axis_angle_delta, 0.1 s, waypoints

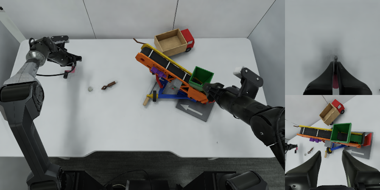R 267 -203 281, 67 28 -68, -17 -84 -51, 41. L 506 335 55, 28 -15 -95, -7 -99 13, 6. Camera 2 -3 847, 40 2 -92, 1 -100 -2

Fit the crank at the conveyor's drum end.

right position: 2.2 3.8 0.7; rotation: 0.39 -0.11 0.91 4.8; gripper: 4.1
left position: -0.5 -4.3 2.4; rotation: -0.95 -0.07 0.32 7.3; gripper: 0.0
